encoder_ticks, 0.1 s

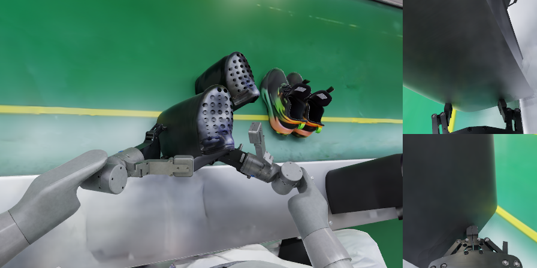R joints -15 68 -9 -84 56 -6 53, 403 -320 61, 53 76 -38, 78 -61 -13, 0. L joints -31 9 64 -93 6 28 -22, 398 -215 64, 39 -80 -46, -87 -15 -47, 70. Camera 157 203 926, 26 -51 -82, -16 -86 49
1873,2823,1950,1095,2690,1980,2648,0,1698,2156,2774,993,2115,2370,1798,70

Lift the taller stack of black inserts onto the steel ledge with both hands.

1806,2843,1980,1071,2711,1951,2642,0,1694,2148,2796,977,2103,2378,1813,70
